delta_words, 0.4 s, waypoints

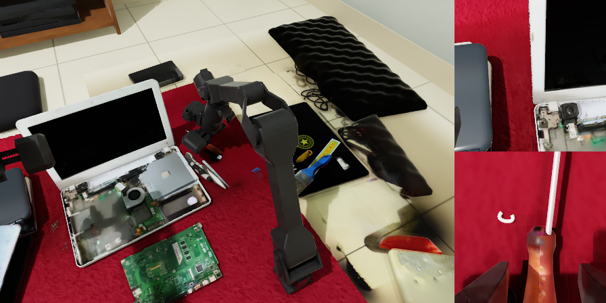R -71 678 618, -25 95 17, 57 0 82, 33. L -414 424 333, -31 65 69, 91 1 41, 86. Camera 707, 0 77 64, 100 0 0

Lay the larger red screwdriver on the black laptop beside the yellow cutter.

R left 4 down 16 away 3 tipaway 0 close 3 L right 0 open 1
